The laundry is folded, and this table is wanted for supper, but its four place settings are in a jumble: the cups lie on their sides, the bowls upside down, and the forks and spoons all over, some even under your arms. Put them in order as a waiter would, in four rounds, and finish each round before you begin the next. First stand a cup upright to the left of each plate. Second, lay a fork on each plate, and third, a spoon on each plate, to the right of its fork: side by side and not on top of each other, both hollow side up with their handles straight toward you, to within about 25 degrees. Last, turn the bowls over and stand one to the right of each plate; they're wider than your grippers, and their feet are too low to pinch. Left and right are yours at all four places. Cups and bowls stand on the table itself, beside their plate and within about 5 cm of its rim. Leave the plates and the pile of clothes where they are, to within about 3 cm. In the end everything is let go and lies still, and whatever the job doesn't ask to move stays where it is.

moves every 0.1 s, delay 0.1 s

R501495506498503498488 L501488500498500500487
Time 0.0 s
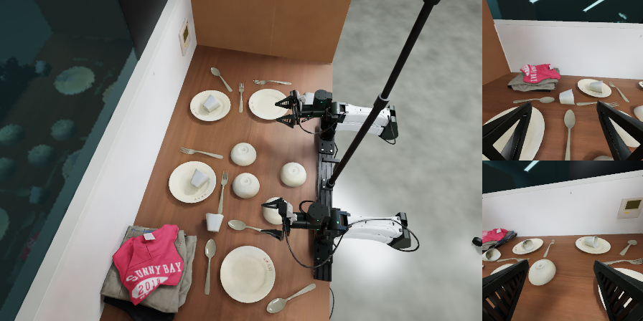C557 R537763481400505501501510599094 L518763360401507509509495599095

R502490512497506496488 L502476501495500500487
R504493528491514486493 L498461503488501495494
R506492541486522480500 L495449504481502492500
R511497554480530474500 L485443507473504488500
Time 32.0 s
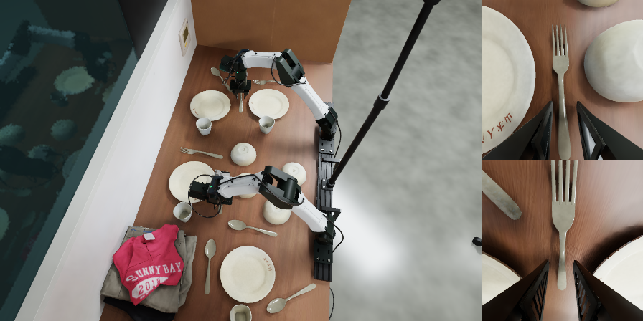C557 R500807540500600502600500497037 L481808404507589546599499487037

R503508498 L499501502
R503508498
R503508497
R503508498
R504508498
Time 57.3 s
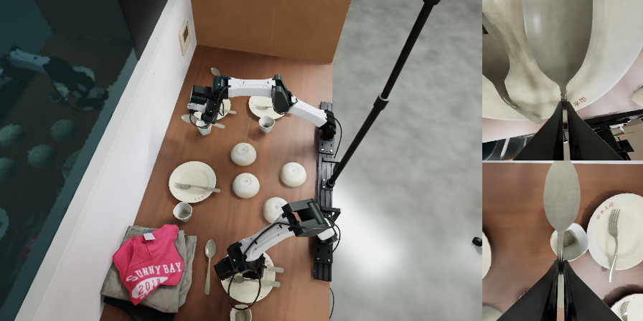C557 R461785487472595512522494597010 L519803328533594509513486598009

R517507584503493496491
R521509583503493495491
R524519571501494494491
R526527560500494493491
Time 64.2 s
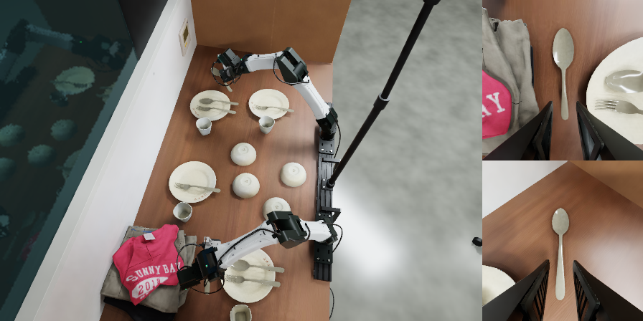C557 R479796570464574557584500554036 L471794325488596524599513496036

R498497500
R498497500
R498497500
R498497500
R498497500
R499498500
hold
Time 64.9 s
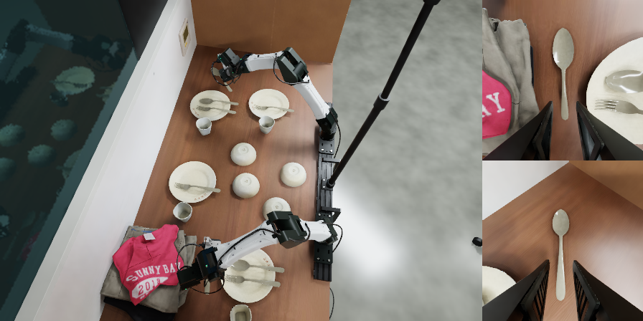C557 R478795570463574557584500554036 L471794325488596524599513496036

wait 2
R497500502501499501500 L499505500
R494501506501499502500 L498510501
R492513510 L497521502
R491526513 L496531503
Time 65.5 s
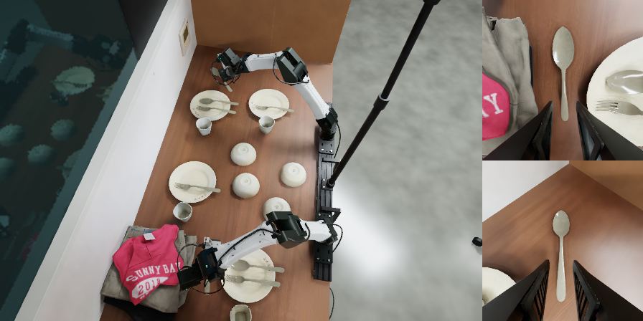C557 R477795571463573557584500554036 L471796325488596524599514496036

R495535511 L498533505
R499538509498499498500 L499531506
R499525505 L498519506
R498513504 L498510505
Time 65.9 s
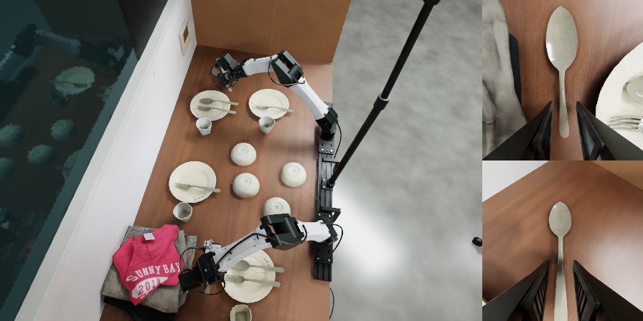C557 R476806573464574557584500554036 L470806325488596524599513496036

R497502503 L498503504
R497499503 L498501504
R498500502 L497501503
R498500502 L497500503
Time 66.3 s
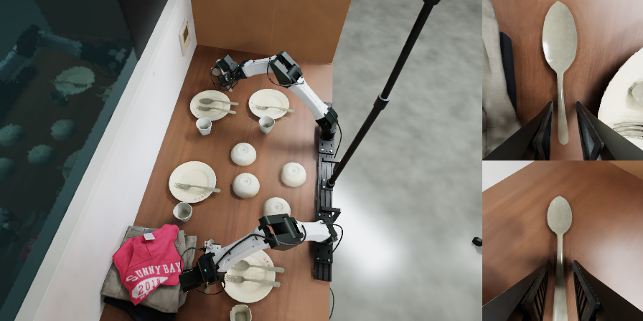C557 R476808574464574557584500554036 L471808326489596524599512496036

R498500502 L497500503
R498500502 L497500503
R499500502 L498500501
hold
hold
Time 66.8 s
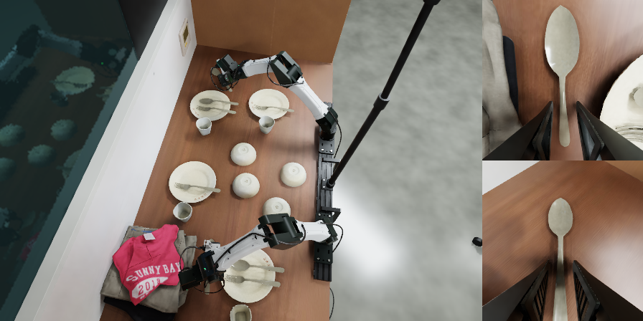C557 R476808574463574557584501554036 L470808327489596524599513496036

hold
hold
hold
hold
R500500500500500500464 L499499499499501501464
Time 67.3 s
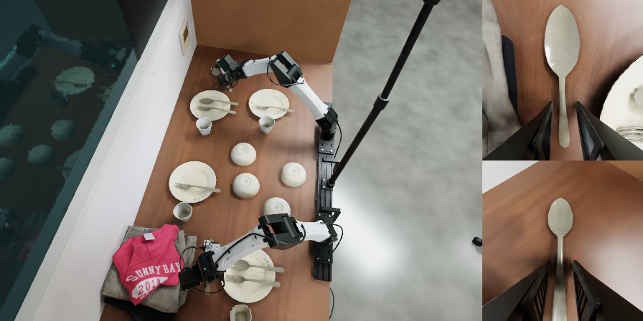C557 R476808574462574556584501555036 L470808327489596524599512496036

R500500500500500500464 L499499499499501501464
R500500499500500500488 L500499499500501500488
R500500500500500500490 L500499500500501500492
R500499500500500500490 L500498499500500500492
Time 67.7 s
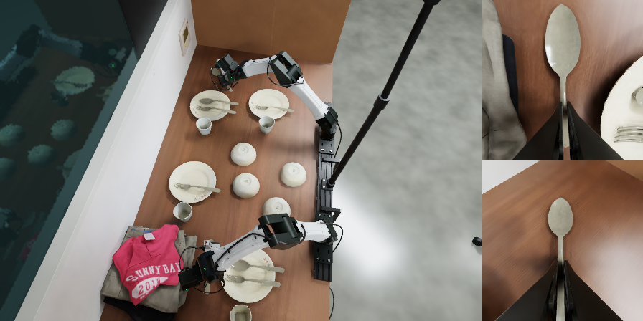C557 R476808574462574556584501555011 L470808327488596524599513496010

R499498500500500500490 L499497499499500501492
R495474503502500503490 L493481497498500504492
R491451506505500506490 L489465495497500506492
R496439505504499505490 L488451499497499507492
R503431503504498504490 L491440505498497506492
R524430500503492500490 L498441526500489502492
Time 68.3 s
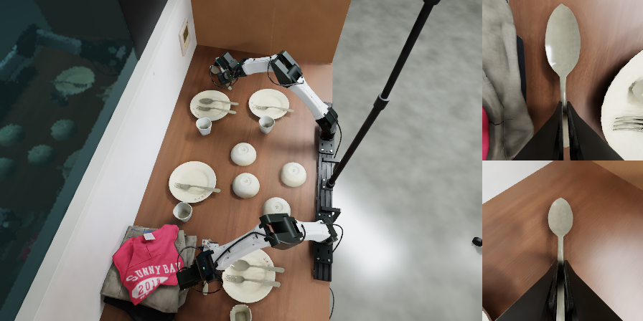C557 R475805575463574556583500556011 L469804326488597523599513496010

R541429500502488498490 L499441542500481500492
R565440492501481494490 L502447564501469498492
R578454485501475492490 L508456577503459495492
R582469471501470491490 L513465581504452493492
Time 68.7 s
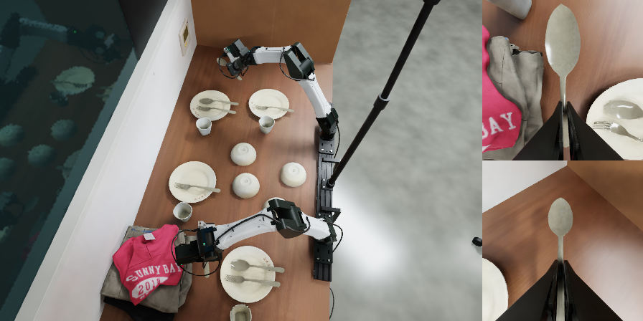C557 R491789575460576551577497564011 L469791342488597520599509511010

R578476460502466493490 L513470578505447493492
R572481449504464497490 L499478573505446494492
R567485443505464499490 L485484571505446494492
R562493436506464501490 L470487572505448497492
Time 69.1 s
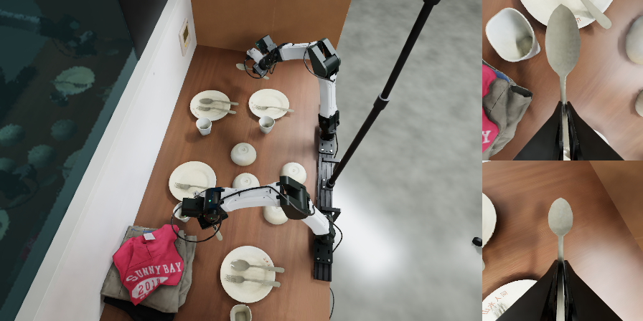C557 R520786565456581538556492583011 L471785370489598518586501551010

R558499432507465503490 L464494575506450497492
R547510434507468504490 L472504577507452495492
R537519440507471505490 L478507579508453495492
R522531453503477505490 L487510574507456496492
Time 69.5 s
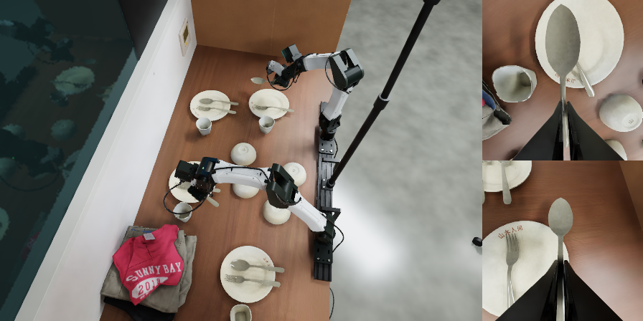C557 R541788546446580527530488595011 L460786398484597517557496582010

R514541462500483503490 L492512569507459497492
R506534474499489502490 L498521548504467497492
R503529480497493501490 L499529530502473497492
R502517486497496501490 L500530510500481497492
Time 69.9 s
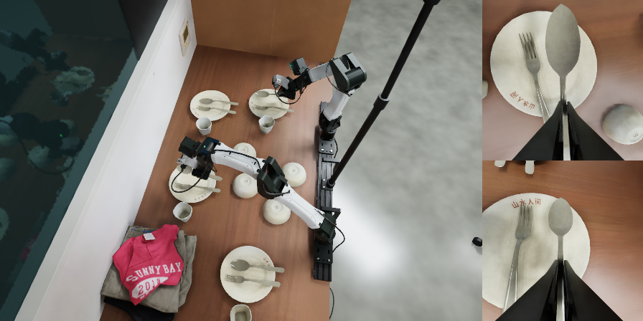C557 R546799538441578521516486598011 L460794422484597517528488595010

R502510488497497501490 L498526500499488498492
R502506489497498501490 L500517493498493498492
R502504490497498501490 L501514493498495498492
R502504490497498501490 L500510494498497499492
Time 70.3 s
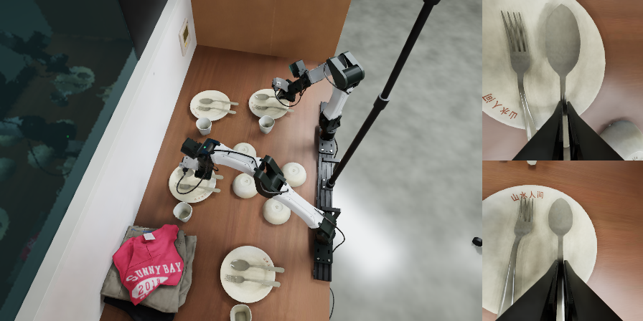C557 R546802537441578520514486598011 L460801424485598515517487598010

R501503490498499502490 L500507494498497499492
R501503490497499502490 L500505494498498499492
R501501491 L499505494498498499492
R500499495 L499504494
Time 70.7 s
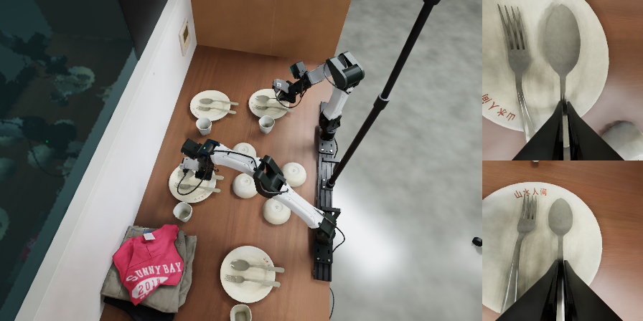C557 R547803535440578518514488598011 L460802424485598515516487598010

R500499497 L499502494
R500498498 L499499495
R500497500 L499498497
R500498500 L500498498
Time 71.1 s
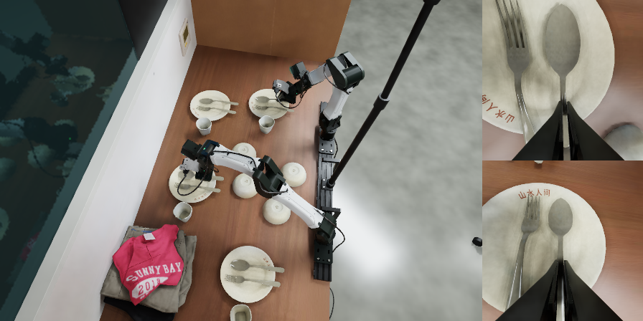C557 R546803534439577517513489599011 L460803424485598514515489598010

L500498499
L499498500
hold
L500498500
L499498500
hold
L500498501
L500498501
L499498501
L499498500
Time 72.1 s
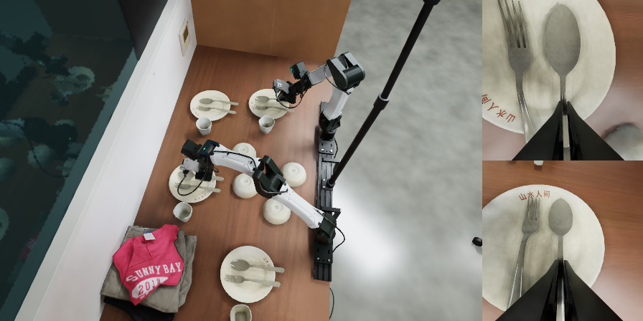C557 R546803534439577517513489598011 L460803424485598513515489598010

L499498500
L499498501
L499498501
hold
L499498501
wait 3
R501500500501500500517 L500499500500500501519
R501500500501500500517 L500499500500500501519
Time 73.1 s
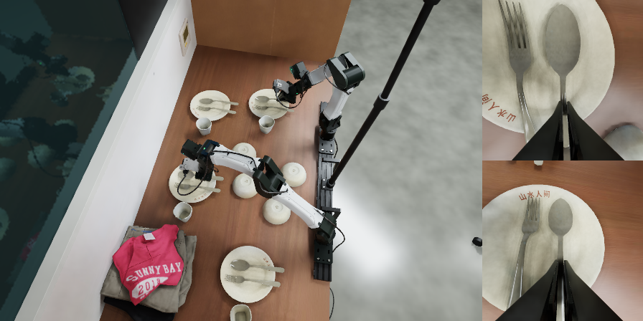C557 R546803534439577517513489598012 L460803424485598513515489598012

R499490504503500501513 L499493500501500501513
R498482507505500502500 L496487501501500503500
R499471508505499502500 L496468502502500505500
R500463509504499502500 L497449501503501507500
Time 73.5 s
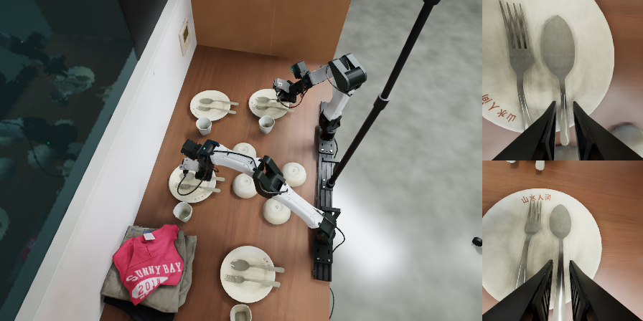C557 R547800534439577518514488598026 L460802424485598514515489598027

R488462504497495500500 L508446505502509506500
R476465497489490499500 L518447509501518506500
R452472485479484496474 L534455519500535507540
R431480473471478495474 L551467529499549506540
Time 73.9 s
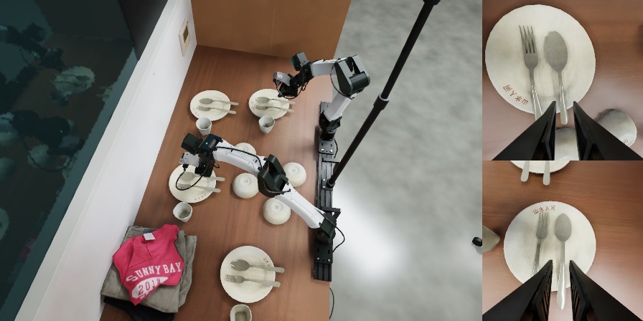C557 R545790532442581506510499600017 L462790423482597515523489597038

R420488460467477492492 L567481533498561507540
R419492452465479489500 L574490532498567507522
R425497441466481485500 L578499523498568507511
R430501435467483483500 L576503519499568507500
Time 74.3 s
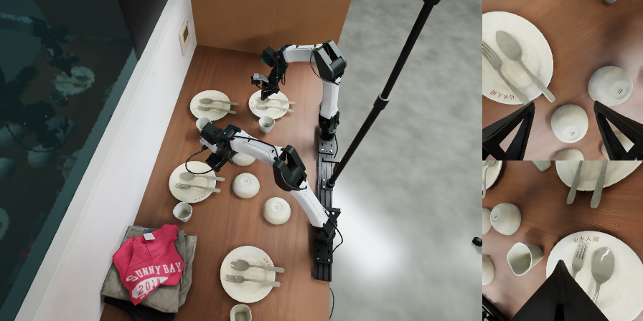C557 R522787517460583460487538592000 L482785432487597520572495569088

R441507427470485480500 L565515514500557506500
R448512424473487478500 L552524513501547504500
R463520430478490480500 L535528510500531501500
R473527438483493483500 L522528507500520499500
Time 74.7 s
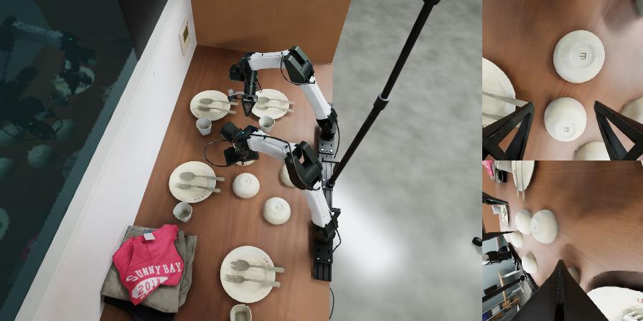C557 R505789492493571430487569571000 L500790436494597524597500523088

R487527457489497488500 L513517506501511499500
R493524471493499493500 L511513503500507498500
R495515485496501496500 L511511502500505497500
R497512492496501498500 L511511502500504497500
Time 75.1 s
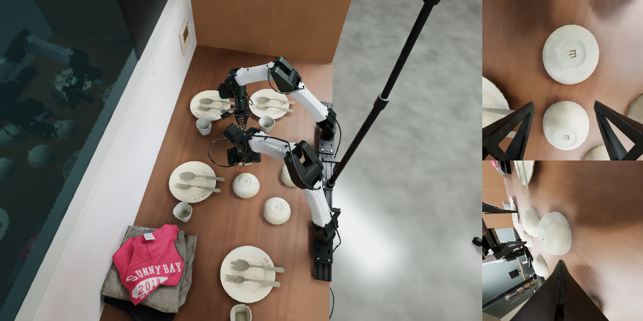C557 R502795479505563423492577563000 L502793437495597525599502513088

R499512494497500497500 L511511502500504497500
R499513494497500498500 L511511502500504497500
R499513494497499498500 L509509502500503497500
R500512495498499498500 L505506502
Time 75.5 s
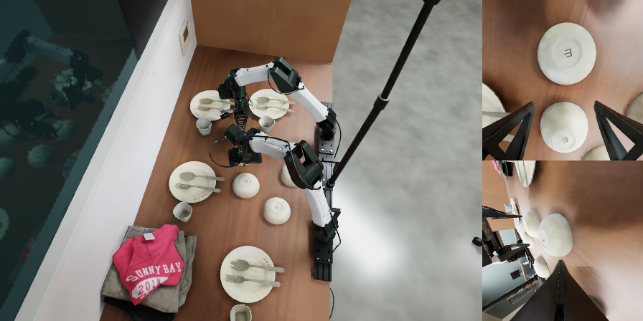C557 R501795478505563422493578562000 L504795438496597525599501510088

R500510495 L503504501
R499504497 L502504500
R499501498 L501504499
L500503499
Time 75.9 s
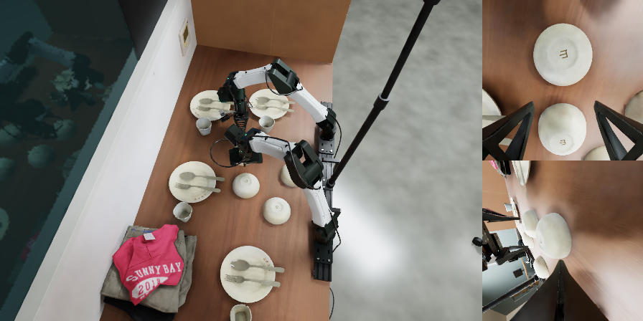C557 R501798477506561421495579561000 L505795438498597525600500509088

hold
hold
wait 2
R499504498 L499505502
R499509496 L499509504
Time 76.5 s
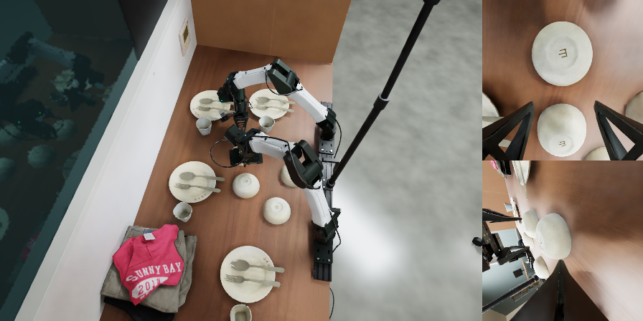C557 R501798477506561421494579561000 L505796438498597525600499509088

R501517491 L500520507
R504524486 L501527510
R505525485499501496500 L502529510
R506522487498501495500 L502528508
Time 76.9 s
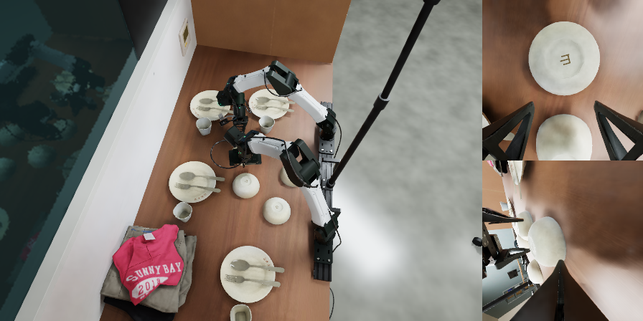C557 R500804475505562422490578562000 L504802441498597526600500508088

R505513491499502496500 L500518505
R504507495499502497500 L500511503
R503502497499502497500 L499504502
R502500499
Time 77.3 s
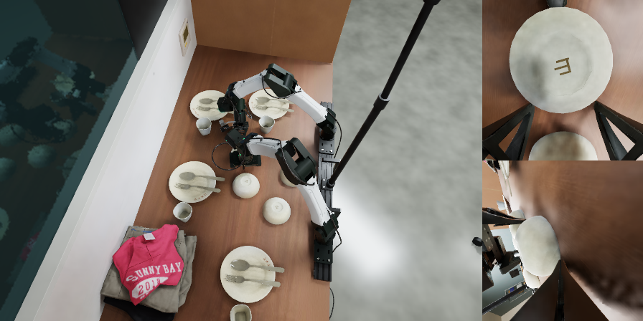C557 R501809472506562421492579561000 L505809443499597525600499507088

hold
R502500499
R502500499
R502500500
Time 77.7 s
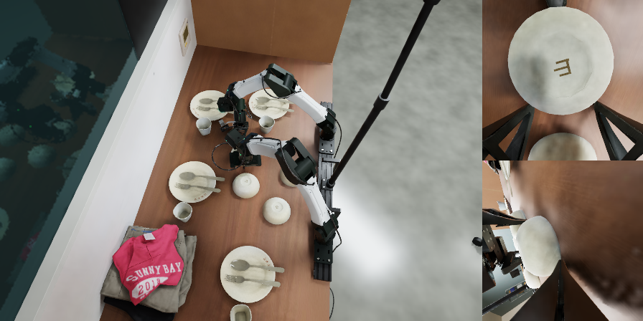C557 R501809472506561421492579561000 L505809443499597525600499508088

R502500500
hold
hold
hold
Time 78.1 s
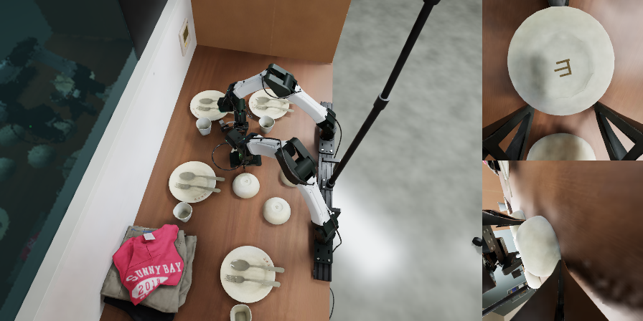C557 R501809471506561421494579561000 L505809443499597525600499509088

hold
hold
R501500499 L503502508501502499500
R501499498 L506504516502503498500
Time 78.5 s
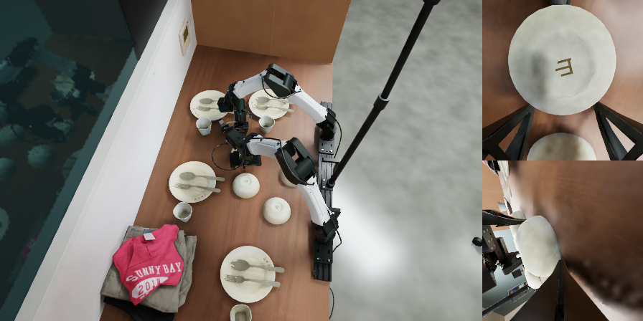C557 R501809471506561421494579561000 L505809443499597524600499509088

R501499497 L510502523505505497500
R499499497 L513500527507505496500
R500498496 L518498533510507494500
R500498495 L522496540513509493500
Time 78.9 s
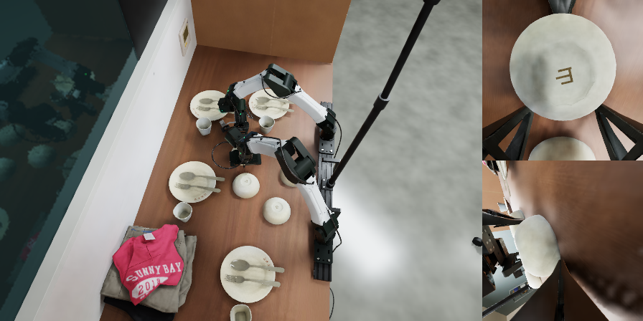C557 R502809472506561421495580560000 L504809445498597525600500509089

R500498494 L521488542514509494500
R501498492 L519480543516509495500
R501498492 L518467546518510497500
R501498491 L516455550521510498500
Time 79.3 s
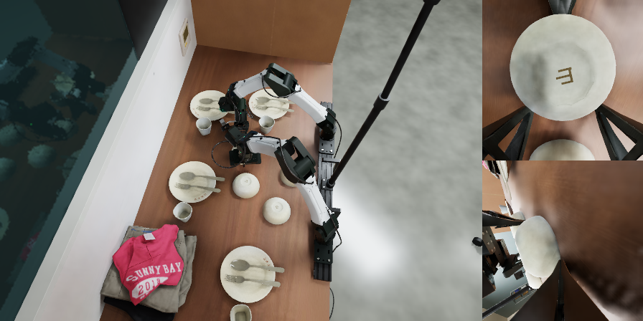C557 R502809473505560420496580560000 L504809446498597525600499509089

R501498491 L515444553523511499500
R501498491 L514433555525511500500
R501498490 L515432553525511500500
R501498489501497500500 L516432551524511500500
R501498488501497500500 L516434550524510500500
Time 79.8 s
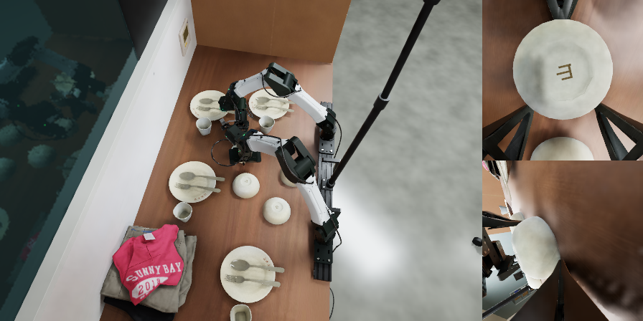C557 R502809473504561421497580560000 L504807447499597525600499509090

R501498488501497500500 L517435551524510500500
R501498488501496501500 L517438550524510500500
R501498488501496501500 L517440550524510500500
R501498488501496501500 L516441550523510500500
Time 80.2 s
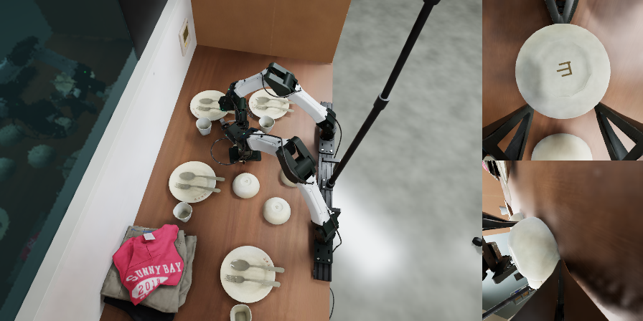C557 R502809473504561421497580561000 L504806447499597526600499509090

R501498488501496501500 L517441550523510500500
R501498488501496501500 L516442549523510500500
R501498488501496501500 L517444549523510500500
R501498488501496501500 L516444549523510500500
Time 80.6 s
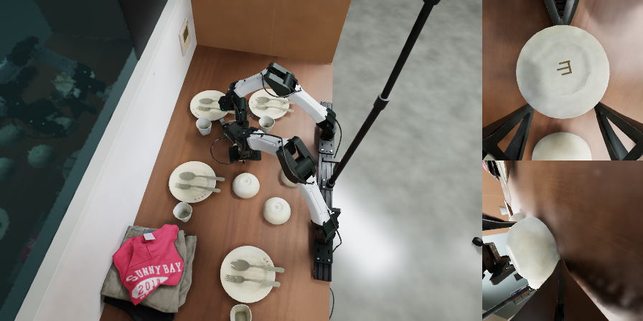C557 R502809473504561421497580561000 L504805448499597526600499509090

R501498488501496501500 L517444549523510500500
R501498488501496501500 L517442552524510500500
R501498488501496501500 L518441555525510499500
R501498488501496501500 L518436554525510499500
R501498488501496501500 L518432553525509499500
R501498487500496501500 L517437554524509498500
R501498487500496501500 L515443554523508498500
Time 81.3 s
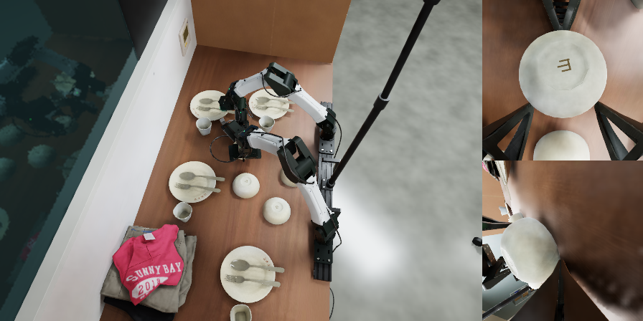C557 R501809474504561421497579561000 L504802449499596527600498509090

R501498488500496501500 L514449556521507498500
R501498487500496500500 L513456556520506498500
R501498487500496500500 L511464554518505498500
R501498486500496500500 L510477547513504497500
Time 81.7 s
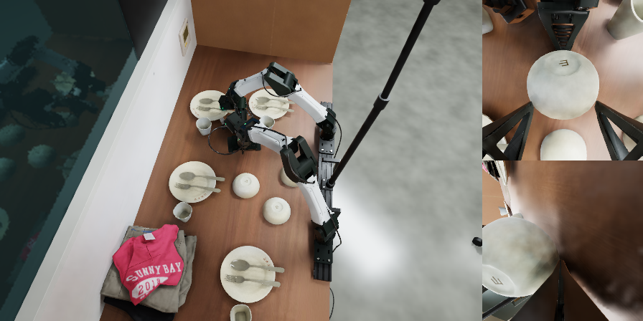C557 R501809474503561421497579561000 L503791457497593535600500509091

R501498487500496500500 L508491533506502496500
R501498489500496500500 L502500519501500496500
R501498494500497500500 L499501513499499497500
R500498503 L494492514
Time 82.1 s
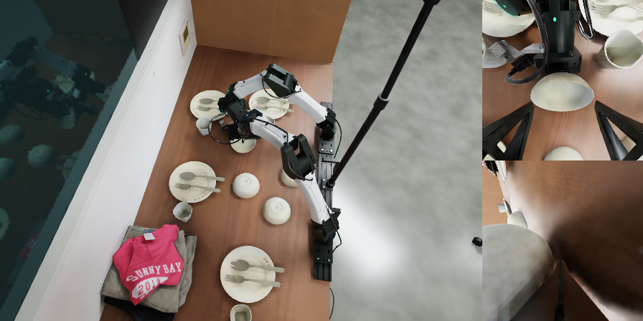C557 R502809471507561421495579561000 L503788468498591542600499507090

R498499513 L493482519502499501500
R496499518 L494481521503499502500
R494499517501500504500 L497488514
R493499516501501504500 L499494506
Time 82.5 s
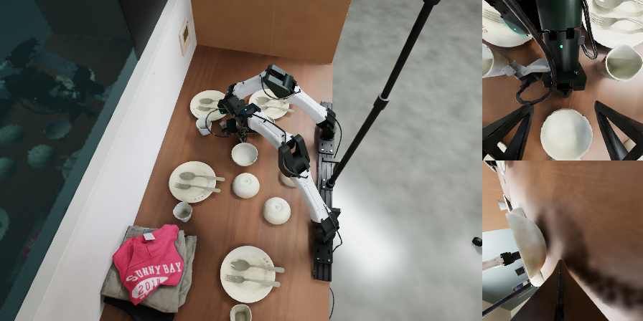C557 R503809470510560421497580560000 L501784474497590543600500507090

R494499514501501504500 L499497500
R495500513501501503500 L499496499
R495500512501501503500 L499495499
R495500513501501503500 L499495499
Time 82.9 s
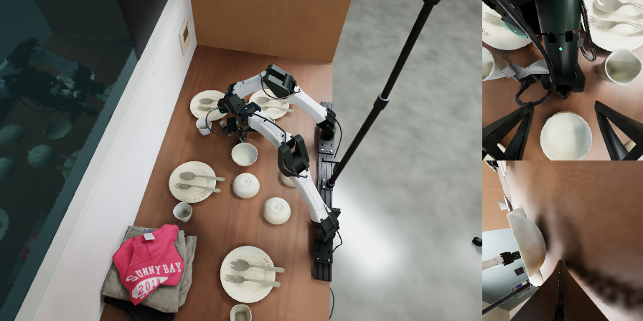C557 R503809471509560421496580560000 L502784475497590543600500508090

R496499511501501503500 L499496499
R498500506 L499498499
R500501502
hold
